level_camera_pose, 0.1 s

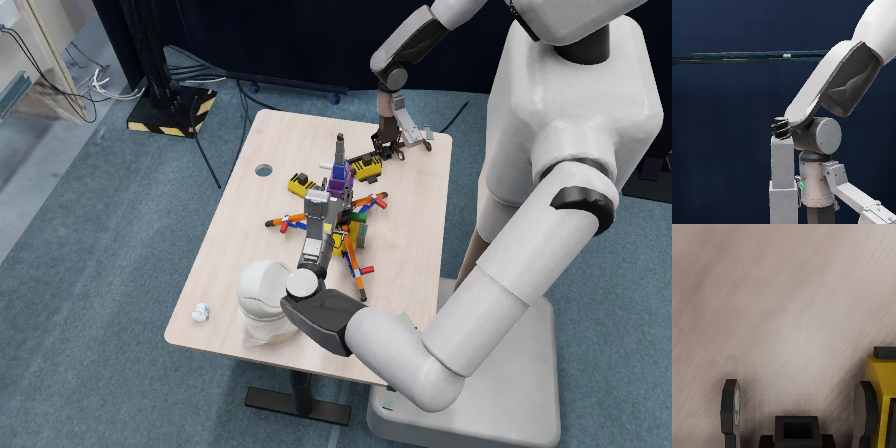R 145 1092 1072, 3 100 -6, -91 0 -41, 25. L 0 856 737, 21 0 98, 98 1 -21, 40. Camera 1121, 0 80 60, 100 0 0
R536773518503600494409500459025 L500714434521500598598501479040

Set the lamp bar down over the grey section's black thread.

R537769517503600494409501459013 L500714434521504598598499479040
